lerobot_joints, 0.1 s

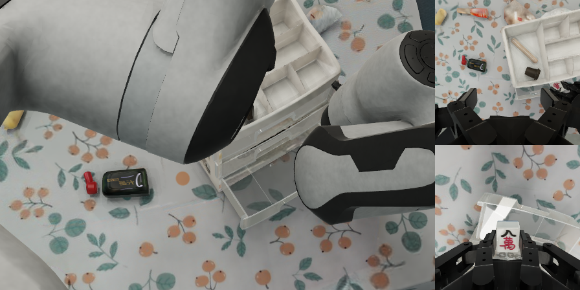R joints 38 -6 -32 -164 13 169 97, 400 -199 114, 18 11 -98, -53 85 0, 30. L joints -16 -15 -19 -133 2 127 -85, 420 -26 335, 19 1 -98, 7 -100 0, 85. Camera 118 39 876, 39 -11 -91, -26 -97 0
{"right_j1.pos": 38.1, "right_j2.pos": -6.0, "right_j3.pos": -31.8, "right_j4.pos": -163.7, "right_j5.pos": 12.7, "right_j6.pos": 169.2, "right_j7.pos": 96.6, "right_grip.pos": 36, "left_j1.pos": -16.1, "left_j2.pos": -15.5, "left_j3.pos": -18.5, "left_j4.pos": -132.7, "left_j5.pos": 2.4, "left_j6.pos": 126.6, "left_j7.pos": -84.7, "left_grip.pos": 100}

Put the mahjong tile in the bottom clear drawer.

{"right_j1.pos": 33.6, "right_j2.pos": -5.0, "right_j3.pos": -25.0, "right_j4.pos": -164.7, "right_j5.pos": 5.5, "right_j6.pos": 171.7, "right_j7.pos": 115.3, "right_grip.pos": 0, "left_j1.pos": -16.1, "left_j2.pos": -15.5, "left_j3.pos": -18.5, "left_j4.pos": -132.7, "left_j5.pos": 2.4, "left_j6.pos": 126.6, "left_j7.pos": -84.7, "left_grip.pos": 100}
